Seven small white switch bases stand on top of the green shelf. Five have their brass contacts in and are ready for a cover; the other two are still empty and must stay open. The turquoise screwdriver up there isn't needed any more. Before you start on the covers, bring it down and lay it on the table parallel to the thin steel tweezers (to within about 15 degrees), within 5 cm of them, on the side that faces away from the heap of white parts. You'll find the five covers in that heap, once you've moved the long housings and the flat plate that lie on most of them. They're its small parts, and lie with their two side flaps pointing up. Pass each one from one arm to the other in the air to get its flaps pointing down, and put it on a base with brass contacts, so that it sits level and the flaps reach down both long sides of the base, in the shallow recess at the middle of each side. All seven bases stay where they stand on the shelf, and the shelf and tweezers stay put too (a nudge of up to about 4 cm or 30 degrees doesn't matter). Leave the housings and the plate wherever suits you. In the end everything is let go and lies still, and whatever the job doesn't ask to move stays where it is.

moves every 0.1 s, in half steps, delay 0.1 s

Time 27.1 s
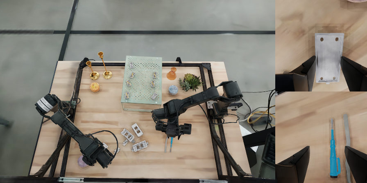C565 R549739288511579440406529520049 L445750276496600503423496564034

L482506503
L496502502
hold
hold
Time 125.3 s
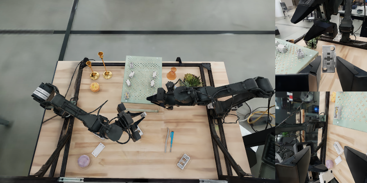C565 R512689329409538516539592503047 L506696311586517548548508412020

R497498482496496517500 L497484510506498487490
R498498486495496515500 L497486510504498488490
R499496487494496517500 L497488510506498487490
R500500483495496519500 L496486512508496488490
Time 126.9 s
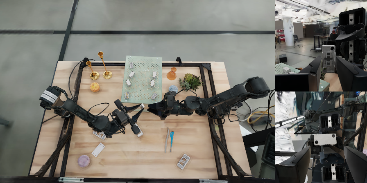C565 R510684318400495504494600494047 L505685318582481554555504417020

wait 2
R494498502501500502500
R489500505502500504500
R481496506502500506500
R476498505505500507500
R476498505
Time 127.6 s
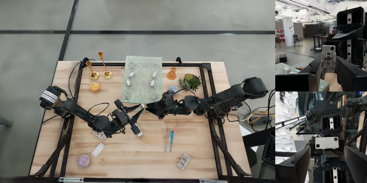C565 R508684319400492504491599495047 L505685318582481554555505417020

R477500503
R485500500
R491502499
R496502500
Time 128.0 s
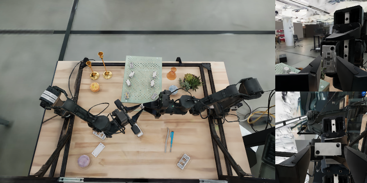C565 R504683319401490504490599496047 L505685318582481554555505417020

hold
R499502498499498498460
R499498498500498500460
R502498499500500500464
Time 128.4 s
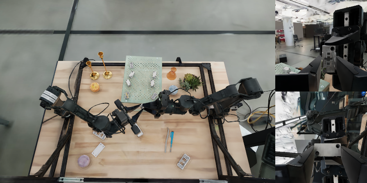C565 R503683319401490504490599496036 L505685318582481554555505417020

R500500500500500500465
R500500500500500500465 L500500500499500498514
L500500500500500500511
L500500500500500500509
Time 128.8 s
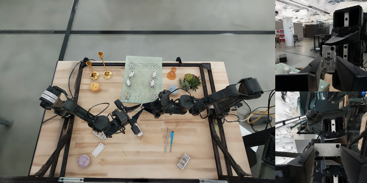C565 R503683319401490504490599496035 L505685318582481554555504417025

hold
L497500499
R503500501 L496500495
R503498503 L490500491
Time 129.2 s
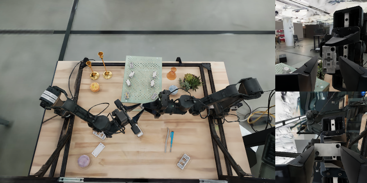C565 R504683319401490504490599496035 L505685317582480554555504417030

R507500506 L483498490
R509500507 L480498487
R507502508504498498490 L479496485
R501502508513496495490 L480498482500502500500
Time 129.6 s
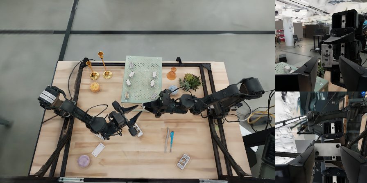C565 R505683320401490504490599497035 L502685315582480554555504417030

R497502508520494490490 L483498479500504500500
R490504508527492487490 L485500478500506500500
R487504512533490485490 L486500476
R487506510534488484490 L488500475501506502500
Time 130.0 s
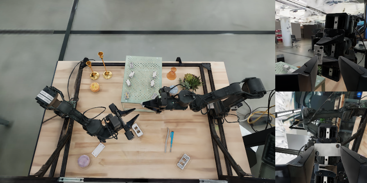C565 R504684322400498498497599511035 L499684311584480551553504415030

R487506510534488484490 L489500474500506500500
R486510512536490483490 L489500474500506500500
R484508513537490485490 L489500474500506500500
R485512517536490483490 L489500474500506500500
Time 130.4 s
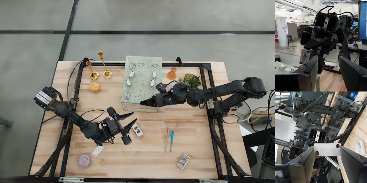C565 R501685324401510491507593535035 L497684305586480547549503413030

R485514517534490484490 L488500475500506500500
R485516517534490484490 L488500475502506499500
R485516517534490484490 L488502477503506501500
R488516518534490484490 L490502476501506502500
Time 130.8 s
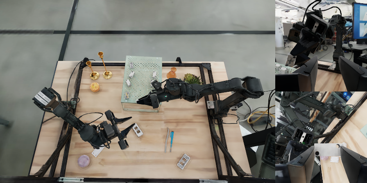C565 R497687327404524489513581557035 L494684300588480544545504411030

R488518518533490485490 L488500475500506500500
R489516520531490485490 L488498477500506500500
R489518520529490486490 L492498480
R488518518528492489490 L494500485
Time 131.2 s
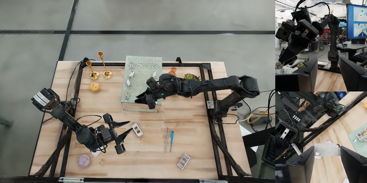C565 R495691330408537489516564575035 L492684295590480540541504409030

R488520518527492487490 L496500491500502500500
R489520522527492487490 L498502496
R490520519527492487490
R490520519526492489490
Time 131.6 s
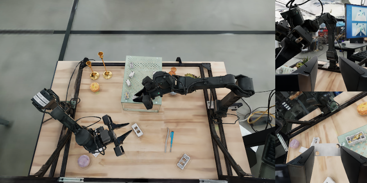C565 R492695334412547491516548586035 L492684293590480539541504409030

R490518519524494490490
R494512513514496492490
R496514510512496493490
R493512514515496494490
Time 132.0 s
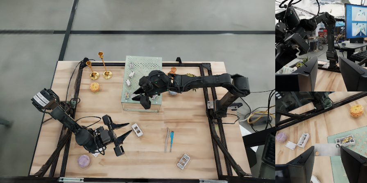C565 R491698337415553494515534593035 L492684293590480539541505409030

R494514511517496493490
R494510513515496494490
R496512512512496493490
R496512510512496493490
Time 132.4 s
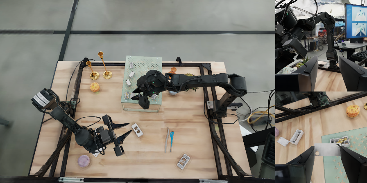C565 R490700339418557497514524596035 L492684293590480539541504409030

R497510508511496495490
R496510506509498496490
R496508506509498496490
R496508506507498495490
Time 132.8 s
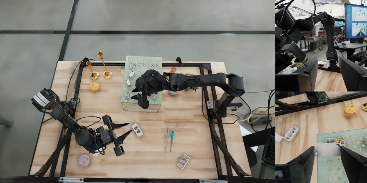C565 R489702340420560500512517598035 L492684293590480539541504409030

R497506508507498497490
R496506506507496497490
R498506505507498497490
R499504507507498497490
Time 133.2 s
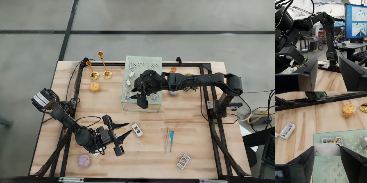C565 R488703342421562501510512599035 L492684293590480539541504409030

R499508507507498495490
R497506508507498497490
R497508508509498496490
R496506506507498497490
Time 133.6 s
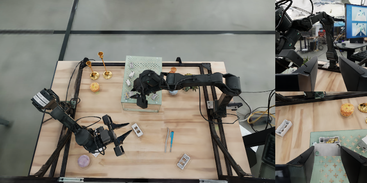C565 R488705343423564503509507599035 L492684293590480539541504409030

R496506506507498497490
R499504507506498498490
R499504503
hold
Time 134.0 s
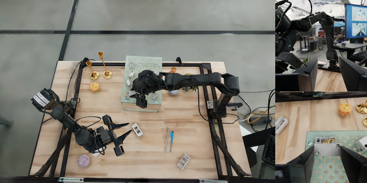C565 R487706344424565505508502600035 L492684293590480539540504409030

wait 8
R497502499
R492502501
R488504498502502499490
R487504499
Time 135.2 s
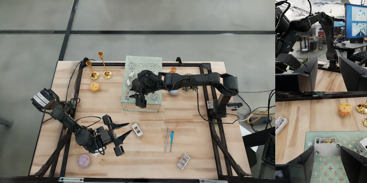C565 R486706344424565505508502600036 L492684293590480539540504409030

R491504499
R492500501
R490502502
R491504499
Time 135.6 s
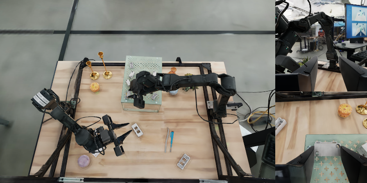C565 R484707344424565506509500600036 L492684293590480539540504409030

R493506499502500499490
R493504499
R496506500
R499506503
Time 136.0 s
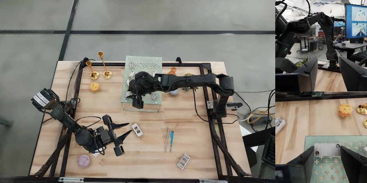C565 R483708344425565507509500600036 L492684293590480539540504409030

R497504499
R500506500
R496504502
R496502502
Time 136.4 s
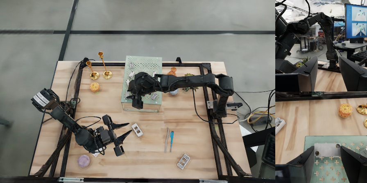C565 R482709344424565507509500600036 L492684293590480539540504409030

R496500500501500497490
R496502502499500492490
R496504500499500481490
R496502502498500475490
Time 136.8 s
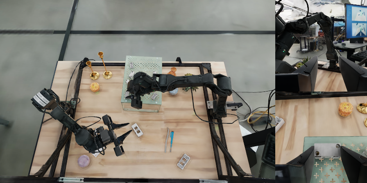C565 R481709344427568507509500600036 L492684293590480539540504409030

R496502502499500472490
R496506502498500473490
R498504501500500483490
R500504500501500491490
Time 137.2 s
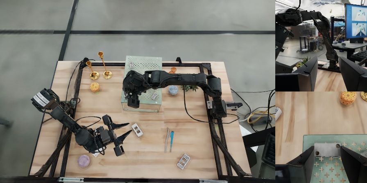C565 R481710344441580506509500600036 L492684293590480539540504409030

R499502498
R502504499
R502502499
hold
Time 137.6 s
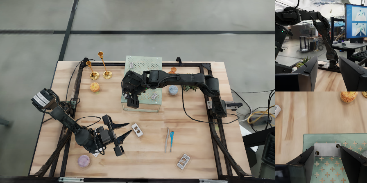C565 R481711344442581506509499600036 L492684293590480539540504409030

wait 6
R500500500499500498514
R500500500500500500510
R500500500500500500508
hold
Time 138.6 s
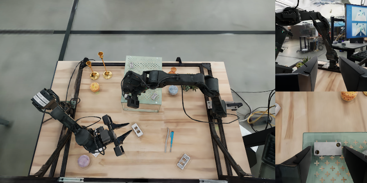C565 R481712344443582506509499600045 L492684293590480539540504409030

R500478500
R502464499
R516442498
R531430496
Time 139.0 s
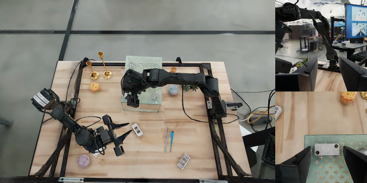C565 R481707344443582506509499600045 L492684293590480539540504409030

R544430497498500501509
R553438493498500501509
R555442493500500500511
R555442491500500500506
